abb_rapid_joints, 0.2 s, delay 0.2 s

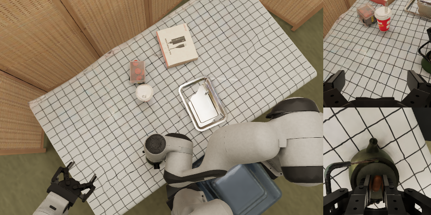R joints 45 23 14 -124 9 147 125, 276 251 88, -14 11 -98, -86 48 18, 15. L joints -1 -8 51 -130 -39 105 89, 392 494 305, 38 -61 -70, -90 -43 -11, 85. Camera 318 198 1198, 12 -9 -99, -55 -83 0
T_ROB_R: MoveAbsJ [44.8,23.3,14.0,-123.7,8.8,147.2,124.8], vmax, fine, tool0;
T_ROB_R: g_MoveTo 14.6;
T_ROB_L: MoveAbsJ [-0.6,-7.8,51.1,-130.5,-38.7,105.0,88.7], vmax, fine, tool0;
T_ROB_L: g_MoveTo 85.0;

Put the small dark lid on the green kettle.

T_ROB_R: MoveAbsJ [50.2,26.9,9.4,-121.9,2.2,149.4,130.9], vmax, fine, tool0;
T_ROB_R: g_MoveTo 0.0;
